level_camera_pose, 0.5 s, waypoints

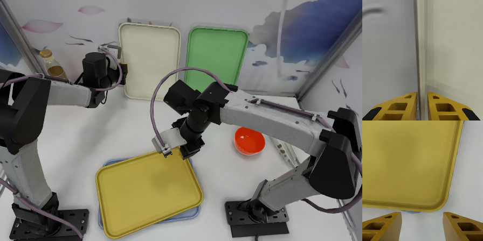R 41 569 296, -26 96 -2, -51 -12 85, 38. L -185 555 636, 24 28 93, 97 -6 -24, 8. Camera 707, 7 82 57, 100 -9 0
R510642324474596498449488585038 L454639409524528593597494476008

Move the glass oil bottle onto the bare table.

L452639411523527594597494478023
